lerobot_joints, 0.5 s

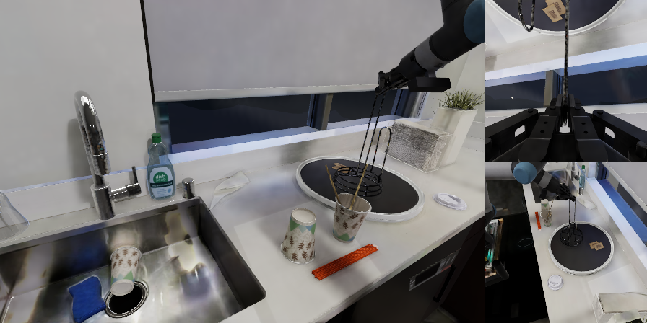R joints -205 -74 65 44 81 -6, 657 -119 380, 79 -20 -58, 24 97 0, 5. Camera 129 555 457, 84 -35 -41, -37 -93 3
{"j1.pos": -205.4, "j2.pos": -74.0, "j3.pos": 65.4, "j4.pos": 44.4, "j5.pos": 80.8, "j6.pos": -6.5, "grip.pos": 6}

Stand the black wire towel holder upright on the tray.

{"j1.pos": -205.3, "j2.pos": -74.3, "j3.pos": 67.6, "j4.pos": 42.5, "j5.pos": 80.7, "j6.pos": -6.5, "grip.pos": 0}
